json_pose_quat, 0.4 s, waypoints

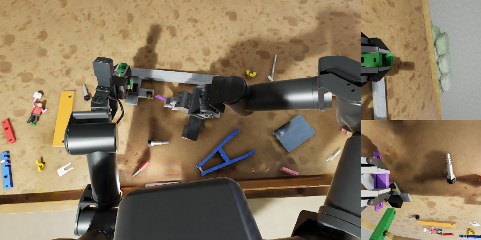R 452 -1 94, 31 59 -75, 16 74 65, 30. L 561 150 194, 88 -20 -43, -25 -97 -5, 26. Camera 146 -2 848, 30 -4 -95, -11 -99 0
{"right": {"position": [0.452, -0.001, 0.094], "rotation": [0.119, 0.132, 0.925, 0.337], "gripper": 0.030}, "left": {"position": [0.561, 0.150, 0.194], "rotation": [0.044, 0.836, -0.120, 0.533], "gripper": 0.026}}

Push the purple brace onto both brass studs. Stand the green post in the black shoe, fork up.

{"right": {"rotation": [0.119, 0.131, 0.925, 0.336], "gripper": 0.015}, "left": {"position": [0.563, 0.155, 0.189], "rotation": [0.058, 0.838, -0.090, 0.535], "gripper": 0.011}}
